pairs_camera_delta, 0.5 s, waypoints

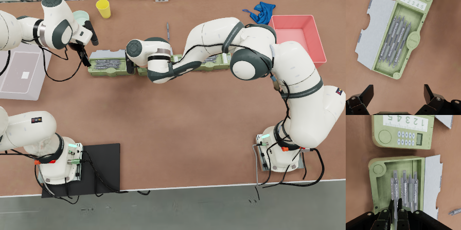R -116 -273 1234, 9 -3 100, -10 -100 -3, 10. L -430 -279 1121, 0 35 94, 41 86 -32, 88. Camera 1105, 0 -35 -94

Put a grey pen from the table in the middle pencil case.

R: position x=+1 y=-4 z=+4 rotation rx=+0.1 ry=-0.1 rz=-0.4 grip=+11 | L: position x=+0 y=+0 z=+0 rotation rx=+0.0 ry=+0.1 rz=+0.0 grip=+1
